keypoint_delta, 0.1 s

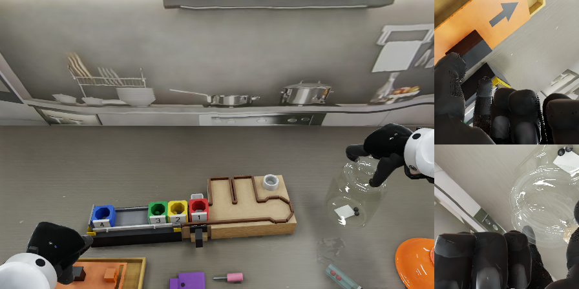R 347 516 484, -1 100 0, 18 0 -98, 54, tips -32 -118 180, -33 -191 180, -13 -137 112, 2 -131 102, 13 -132 90. L -274 594 294, 1 100 6, -5 -6 100, 33, tips -3 130 184, -4 177 182, 2 139 117, 13 138 107, 27 128 86. Camera 682, 1 68 73, 100 -1 0

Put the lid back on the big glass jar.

R500500500497500518503500482t500499500i500500500 L513498500502500505498501496t500500500i500500500
